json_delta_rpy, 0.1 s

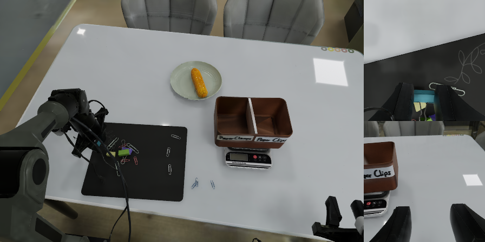R 191 -289 177, 95 0 -32, 1 -100 3, 36. L 296 345 52, 1 -1 -100, 98 -21 1, 17. Camera 4 35 733, 52 9 -85, 18 -98 0

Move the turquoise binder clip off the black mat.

{"left": {"position": {"x": 0.3, "y": -0.1, "z": -0.2}, "grip": 0.12}}
